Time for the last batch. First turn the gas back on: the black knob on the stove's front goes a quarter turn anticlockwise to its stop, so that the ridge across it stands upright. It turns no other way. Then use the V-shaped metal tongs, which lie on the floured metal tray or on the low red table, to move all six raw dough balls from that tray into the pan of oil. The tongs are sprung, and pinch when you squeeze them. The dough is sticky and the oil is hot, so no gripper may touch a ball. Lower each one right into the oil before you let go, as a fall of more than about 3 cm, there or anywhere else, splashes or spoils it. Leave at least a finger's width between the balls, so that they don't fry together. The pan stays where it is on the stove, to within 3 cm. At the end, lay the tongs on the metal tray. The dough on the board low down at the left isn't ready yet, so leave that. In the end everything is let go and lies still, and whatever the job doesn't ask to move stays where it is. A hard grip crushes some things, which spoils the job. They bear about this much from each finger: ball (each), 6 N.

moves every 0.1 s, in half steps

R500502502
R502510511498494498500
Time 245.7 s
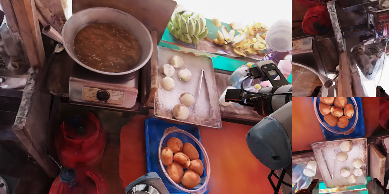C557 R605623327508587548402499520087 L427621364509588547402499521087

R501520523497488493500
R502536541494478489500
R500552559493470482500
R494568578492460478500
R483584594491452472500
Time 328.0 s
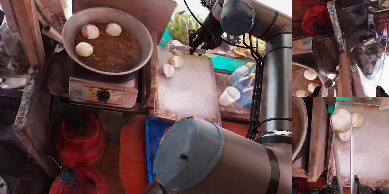C557 R588644388499600502600501504029 L427621364509588547402499521087

R386422520504472501500
R383424521504472501500
R372416525504470501500
R379420522504472501500
R390428520504474501500
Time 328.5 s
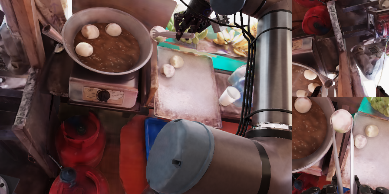C557 R568631392498600504598501520029 L427621364509588547402499521087

R422448513504482501500
R449466508502488500500
R471480504502494500500
R485488501
R492492500
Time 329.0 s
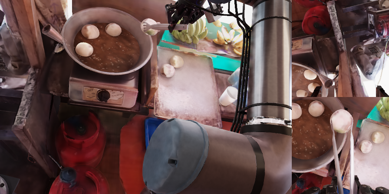C557 R561626393498600505596501526029 L427621364509588547402499521087

R494494499
R496494499
R498496500
hold
hold
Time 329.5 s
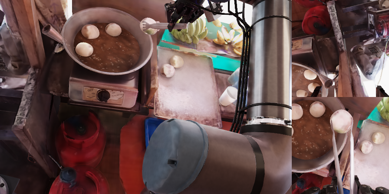C557 R560626393498600505596501527029 L427621364509588547402499521087

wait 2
R479538504500494500500
R439608508500484498500
R417646508498480498500
R425628505498482498500
R447594501500488498500
R469554500500492500500
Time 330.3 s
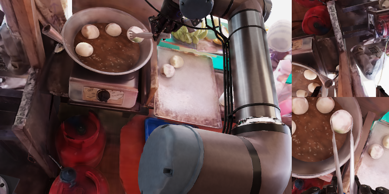C557 R551641394498600504594500534029 L427621364509588547402499521087

R484530499
R492514498
R496506499
hold
hold
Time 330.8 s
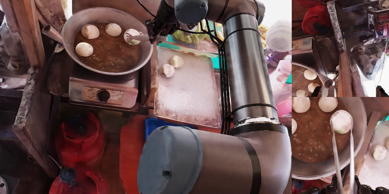C557 R549644394498600504594500535029 L427621364509588547402499521087

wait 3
R502502500
R502506500
R502516500
R502524502
R502530502
R502534502
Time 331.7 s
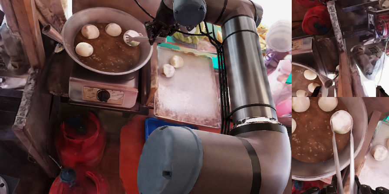C557 R549646394498600505594500535029 L427621364509588547402499521087

R502536500
R502538500
R502538500
R502538500
R502534500
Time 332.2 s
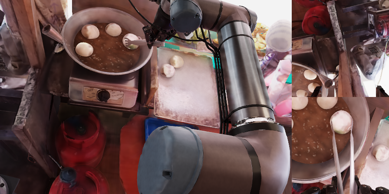C557 R549651394498600505594500535029 L427621364509588547402499521087

R502530500
R502522500
R502514500
R502508500500502500504
R502506500
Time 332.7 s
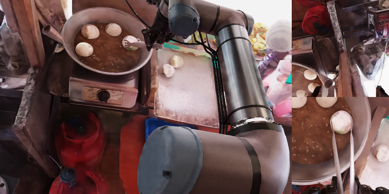C557 R549654394498600505594500535029 L427621364509588547402499521087

R502504500
R502504500
hold
hold
R502476500
R502452500
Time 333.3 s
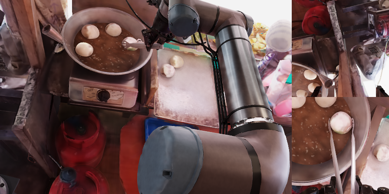C557 R549655394498600505594500535034 L427621364509588547402499521087

R506406499
R509368498500502500500
R541358488498516500500
R571356480496528499500
R606368471494542499500
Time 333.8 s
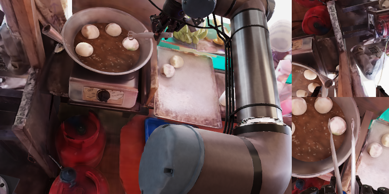C557 R554637394498600504596501529034 L427621364509588547402499521087

R632376464492552498500
R608408469494542499500
R595424472494538499500
R582438476496532499500
R559454481498524500500
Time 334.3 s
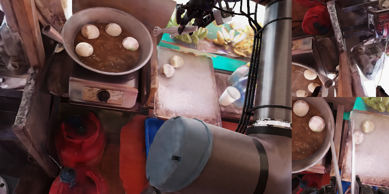C557 R569624390499600501600501509034 L427621364509588547402499521087

R539470488498516500500
R522482492498508500500
R511490496
R505494497
hold
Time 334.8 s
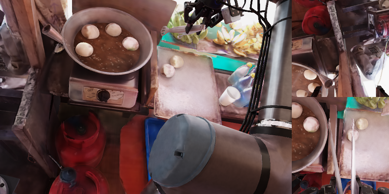C557 R574620388500600500600500502034 L427621364509588547402499521087

hold
hold
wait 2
R503514505502502500500
R513548509502506500500
R527600516502510500500
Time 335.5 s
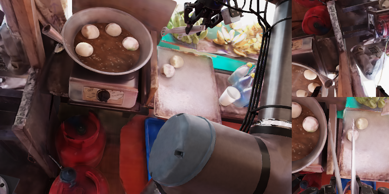C557 R574622389500600500600500502034 L427621364509588547402499521087

R542654513502516498500
R552700506500522498500
R557730491500524498500
R554736474500526498500
R546718462500524498500
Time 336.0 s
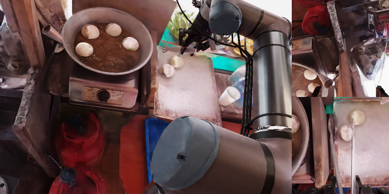C557 R582651389500600500600500491034 L427621364509588547402499521087

R534672462502518498500
R520614469502512500500
R512568480502508500500
R504534489
R501516494
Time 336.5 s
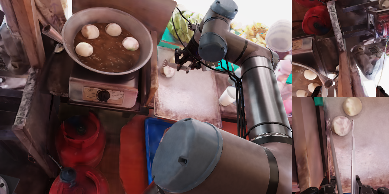C557 R585669385501600501599500485034 L427621364509588547402499521087

R501506496
hold
hold
hold
hold
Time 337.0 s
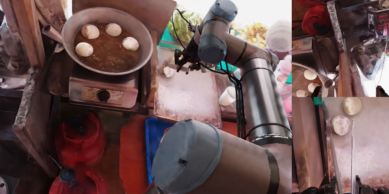C557 R585669385500600501599500484034 L427621364509588547402499521087

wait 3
R500504502
R500508500
R500518500
R500526500
R498534500
R498538500
R498540500
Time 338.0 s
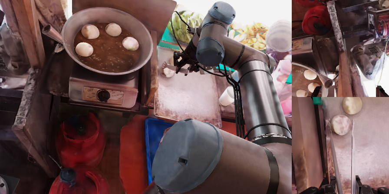C557 R585672385501600501599500484034 L427621364509588547402499521087

R498540500
R500540500
R500540500
R500540500
R500540500
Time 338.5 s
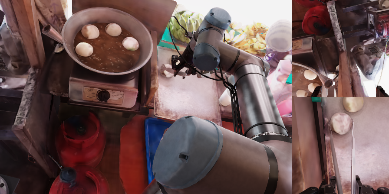C557 R585678385501600501599500484034 L427621364509588547402499521087

R500536500
R498532500
R498524500
R498516500
R500510500498500498494
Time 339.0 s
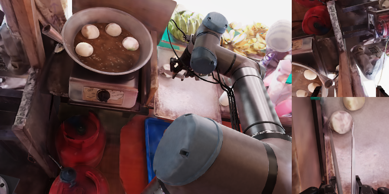C557 R585682385501600501599500484034 L427621364509588547402499521087

R500506500498500498494
R500506500498500498494
hold
hold
R500500500
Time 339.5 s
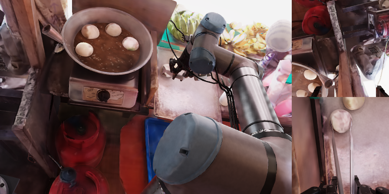C557 R585683385502600501599499484029 L427621364509588547402499521087

R500476500
R500450500
R500404500
R500362500
R500332500
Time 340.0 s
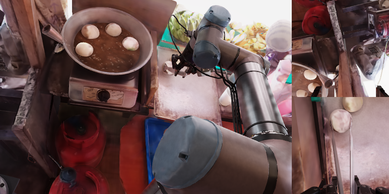C557 R585674385502600500599499484029 L427621364509588547402499521087

R500314500
R500352500
R495350497
R489348494502498500500
R457350481504490501500
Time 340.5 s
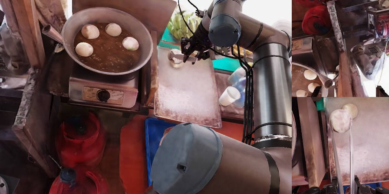C557 R585653385502600500599499484029 L427621364509588547402499521087

R427354469504484501500
R395366456504476501500
R372376447506472501500
R397408457504476501500
R408424461504480501500
